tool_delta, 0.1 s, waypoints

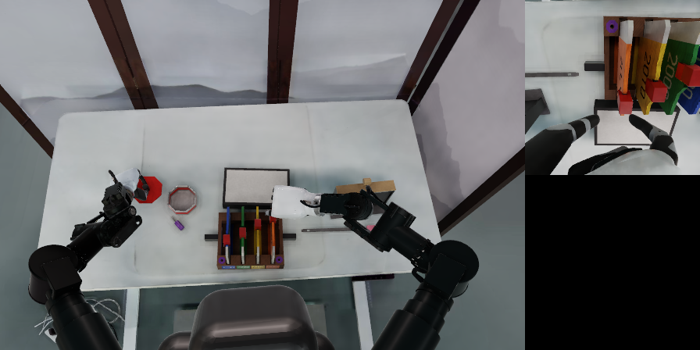R 69 1105 411, -4 100 9, -100 -4 -3, 33, tips -31 129 184, -36 176 193, -34 130 137, -57 132 135, -75 133 133. L -325 1206 532, 46 88 13, -27 0 96, 16, tips 47 131 181, 53 164 188, 48 129 136, 70 131 131, 89 132 128. Camera 1275, 2 90 43, 100 -2 0

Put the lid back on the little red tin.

R500499500501500501506t500500500i500500500 L439477530501501500484t500500500l500500500
